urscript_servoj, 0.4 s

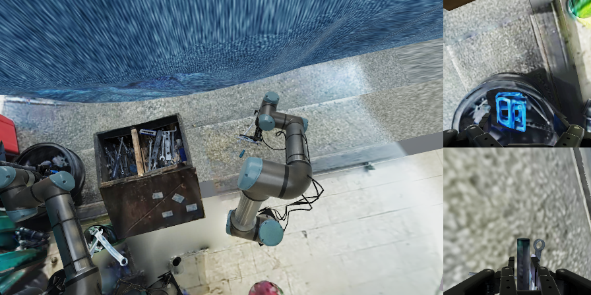R joints 45 -63 101 -104 -87 -91, 445 -555 22, -25 32 -91, -65 64 40, 26. L joints 86 -62 66 -101 -80 -54, 729 439 268, 13 16 -98, -78 63 0, 87. Camera 220 -188 1347, 21 -12 -97, -53 -85 -1
servoj([0.7804, -1.1047, 1.7562, -1.8068, -1.5211, -1.5812]) # right
rq_move(179) # right
servoj([1.5070, -1.0868, 1.1527, -1.7544, -1.4026, -0.9468]) # left
rq_move(1) # left

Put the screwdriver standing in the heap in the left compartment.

servoj([0.7782, -1.1288, 1.7480, -1.7739, -1.5154, -1.5800]) # right
rq_move(254) # right
rq_move(0) # left
